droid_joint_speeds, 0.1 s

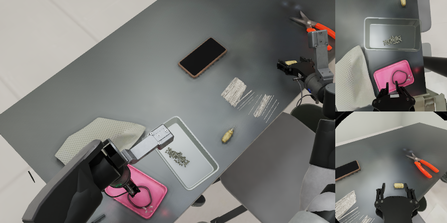R joints -9 14 62 -113 -4 61 32, 306 -649 61, 68 -48 -56, -59 -81 -1, 62. L joints -104 17 109 -98 -64 59 -35, 367 -34 54, 2 -14 -99, -100 8 -3, 22. Camera 127 62 965, 32 -31 -90, -70 -72 0

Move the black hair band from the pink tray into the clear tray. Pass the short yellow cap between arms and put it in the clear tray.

[0.02, 0.06, 0.01, 0.08, -0.01, 0.02, -0.02, 0.12, -0.08, -0.22, 0.12, 0.11, -0.02, -0.03, -0.13, 0.69]
